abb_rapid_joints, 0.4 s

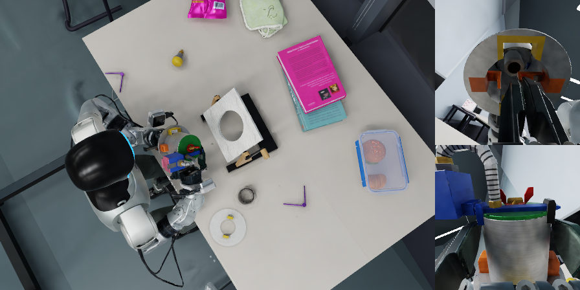R joints 2 -3 2 -35 66 25 48, 205 -31 257, 33 62 71, 89 3 -45, 71. L joints -17 45 -64 -23 -88 -45 -51, 184 19 216, 30 -58 75, -88 13 45, 2. Camera 157 -260 1229, 12 20 -97, 85 -53 0
T_ROB_R: MoveAbsJ [1.9,-2.6,1.9,-35.1,65.8,24.8,47.7], vmax, fine, tool0;
T_ROB_R: g_MoveTo 71.1;
T_ROB_L: MoveAbsJ [-16.9,45.1,-64.3,-22.8,-88.0,-45.4,-51.3], vmax, fine, tool0;
T_ROB_L: g_MoveTo 2.3;

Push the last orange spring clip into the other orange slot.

T_ROB_R: MoveAbsJ [1.9,-2.6,2.0,-35.1,65.8,24.8,47.8], vmax, fine, tool0;
T_ROB_R: g_MoveTo 58.2;
T_ROB_L: MoveAbsJ [-16.4,45.8,-64.6,-24.0,-87.1,-45.7,-50.6], vmax, fine, tool0;
T_ROB_L: g_MoveTo 0.0;
